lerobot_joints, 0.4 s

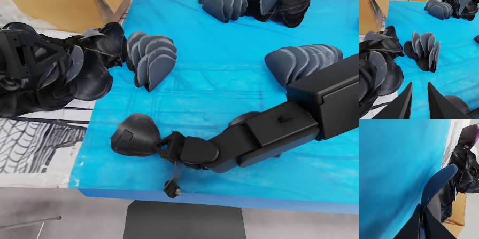R joints -64 21 118 -116 31 9 37, 375 88 33, 33 82 -48, 2 50 87, 4. L joints 11 -46 6 133 61 17 -73, 493 276 245, 77 -36 -52, -34 -93 14, 22. Torso joints 100. Base. Camera 217 25 451, 50 0 -86, 0 -100 0
{"right_j1.pos": -63.7, "right_j2.pos": 21.3, "right_j3.pos": 118.2, "right_j4.pos": -116.4, "right_j5.pos": 30.8, "right_j6.pos": 9.4, "right_j7.pos": 37.2, "right_grip.pos": 4, "left_j1.pos": 10.9, "left_j2.pos": -46.1, "left_j3.pos": 6.2, "left_j4.pos": 132.9, "left_j5.pos": 61.2, "left_j6.pos": 16.8, "left_j7.pos": -72.5, "left_grip.pos": 22, "t1.pos": 100.0, "forward.pos": 0.0, "left.pos": 0.0, "turn_left.pos": 0.0}

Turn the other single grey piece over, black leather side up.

{"right_j1.pos": -62.2, "right_j2.pos": 21.6, "right_j3.pos": 116.9, "right_j4.pos": -115.4, "right_j5.pos": 32.3, "right_j6.pos": 10.4, "right_j7.pos": 35.9, "right_grip.pos": 0, "left_j1.pos": 10.9, "left_j2.pos": -46.1, "left_j3.pos": 6.2, "left_j4.pos": 132.9, "left_j5.pos": 61.2, "left_j6.pos": 16.8, "left_j7.pos": -72.5, "left_grip.pos": 22, "t1.pos": 100.0, "forward.pos": 0.0, "left.pos": 0.0, "turn_left.pos": 0.0}
